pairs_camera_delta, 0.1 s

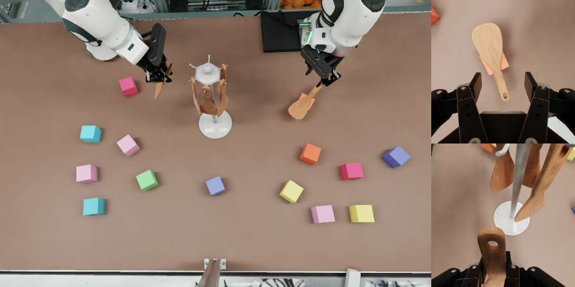R -166 -234 894, 46 30 84, -7 95 -30, 27. L 370 -244 970, -7 34 94, -54 -80 25, 60. Camera 1079, -3 -31 -95

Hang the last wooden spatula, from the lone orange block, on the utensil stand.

R: position x=+24 y=-1 z=-25 rotation rx=-1.7 ry=+9.0 rz=+6.8 grip=-27 | L: position x=+27 y=-8 z=+18 rotation rx=+3.6 ry=+5.2 rz=-9.1 grip=+1
